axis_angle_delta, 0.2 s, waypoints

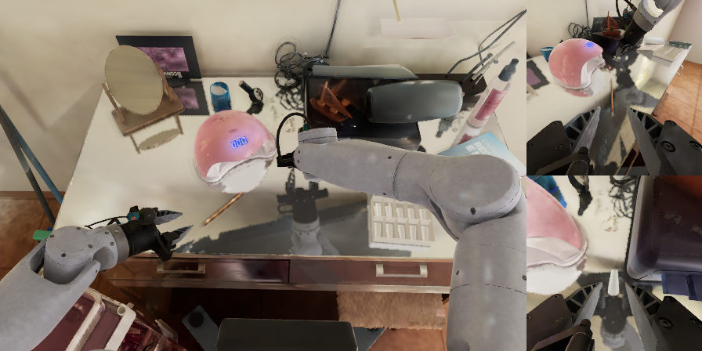R 593 -44 17, 52 8 -85, 16 -99 1, 33. L 384 225 72, 57 -62 -54, -73 -68 0, 39. Camera 13 5 860, 53 5 -84, 3 -100 -4

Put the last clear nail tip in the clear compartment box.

right position: -0.1 0.0 -0.7; rotation: -0.49 0.35 0.80 0.2; gripper: 0.1
left position: 0.0 0.0 0.0; rotation: -0.65 0.04 0.76 0.1; gripper: 4.0
